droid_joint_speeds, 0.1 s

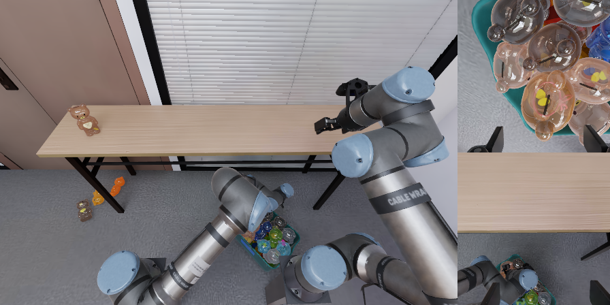R joints -72 -53 -111 -78 82 15, 371 -371 1072, 48 1 -88, 1 -100 0, 88. L joints -137 -163 -71 -55 111 15, 415 -193 353, 6 46 -88, -90 -35 -24, 81. Camera -127 -4 1559, 64 -3 -77, -2 -100 2

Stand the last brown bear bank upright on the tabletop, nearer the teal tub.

[0.00, 0.00, 0.00, 0.00, 0.00, 0.00, 0.00, 0.20, 0.58, -0.75, 0.23, 0.06, 0.21, 0.08]
